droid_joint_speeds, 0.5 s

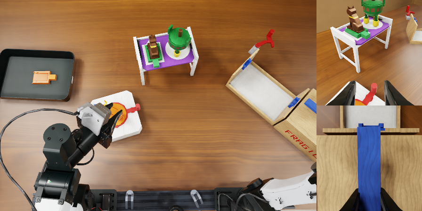R joints -56 103 84 -75 -23 -103, 231 -471 147, 29 28 -91, 70 -71 0, 20. L joints -4 30 18 -7 30 11, 239 140 200, 76 -58 -30, -61 -80 -1, 31. Camera 29 22 903, 30 0 -95, -1 -100 0

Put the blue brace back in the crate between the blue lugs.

[0.41, -0.06, -0.08, 0.18, 0.00, 0.45, 0.92, 0.00, 0.00, 0.00, 0.00, 0.00, 0.00, 0.69]
